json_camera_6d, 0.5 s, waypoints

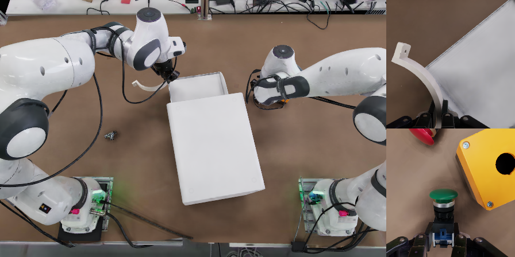R 322 -149 1123, 2 34 94, 71 65 -26, 29. L -109 -207 988, 5 33 94, 88 43 -19, 8. Camera 1056, -2 -32 -95
{"right": {"position": [0.322, -0.149, 1.123], "rotation": [0.701, -0.676, 0.228, 0.713, 0.653, -0.257], "gripper": 0.029}, "left": {"position": [-0.109, -0.207, 0.988], "rotation": [0.468, -0.840, 0.276, 0.883, 0.428, -0.194], "gripper": 0.008}}

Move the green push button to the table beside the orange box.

{"right": {"position": [0.319, -0.156, 1.132], "rotation": [0.703, -0.678, 0.216, 0.711, 0.663, -0.233], "gripper": 0.000}, "left": {"position": [-0.027, -0.190, 0.984], "rotation": [0.658, -0.718, 0.226, 0.753, 0.620, -0.220], "gripper": 0.000}}
